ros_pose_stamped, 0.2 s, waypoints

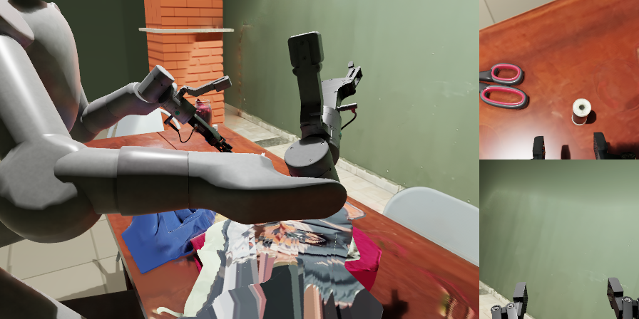R 565 -263 342, 47 79 39, 75 -59 29, 69. L 451 66 98, 71 -12 -69, -17 -98 -1, 42. Camera 225 -879 438, 25 90 -36, 96 -27 1
right_pose: {position: {x: 0.5649, y: -0.2633, z: 0.3424}, orientation: {x: -0.430, y: -0.348, z: -0.780, w: 0.292}}
right_gripper: {position: 0.0695}
left_pose: {position: {x: 0.4513, y: 0.0659, z: 0.0982}, orientation: {x: 0.916, y: -0.081, z: 0.391, w: 0.032}}
left_gripper: {position: 0.0423}

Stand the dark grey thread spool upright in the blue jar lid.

right_pose: {position: {x: 0.5642, y: -0.2627, z: 0.3422}, orientation: {x: -0.430, y: -0.348, z: -0.780, w: 0.293}}
right_gripper: {position: 0.0704}
left_pose: {position: {x: 0.4513, y: 0.0472, z: 0.0991}, orientation: {x: 0.916, y: -0.084, z: 0.391, w: 0.033}}
left_gripper: {position: 0.0425}
